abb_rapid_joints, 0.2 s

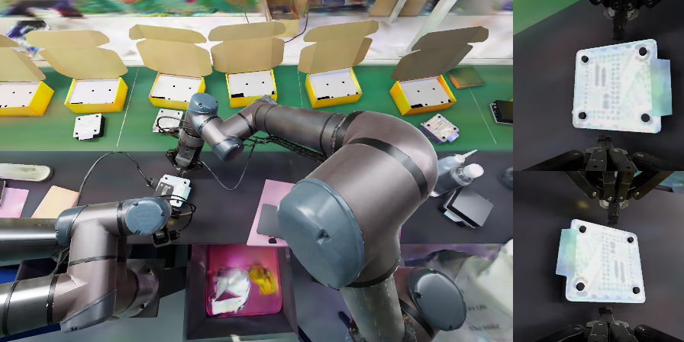R joints 130 -48 85 -130 -58 51, 373 281 32, -29 44 -85, 23 89 38, 0. L joints 12 -127 158 -106 -71 -243, 238 326 36, 26 32 -91, -23 -89 -38, 0. Camera 72 5 750, 39 0 -92, 0 -100 0
T_ROB_R: MoveAbsJ [129.6,-48.3,85.0,-130.5,-57.7,51.4], vmax, fine, tool0;
T_ROB_R: g_MoveTo 0.4;
T_ROB_L: MoveAbsJ [11.9,-127.3,158.3,-105.7,-70.7,-243.3], vmax, fine, tool0;
T_ROB_L: g_MoveTo 0.4;

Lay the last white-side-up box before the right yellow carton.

T_ROB_R: MoveAbsJ [129.8,-47.3,85.7,-132.3,-57.6,51.7], vmax, fine, tool0;
T_ROB_R: g_MoveTo 0.0;
T_ROB_L: MoveAbsJ [12.9,-123.1,159.8,-111.2,-70.5,-242.3], vmax, fine, tool0;
T_ROB_L: g_MoveTo 0.0;
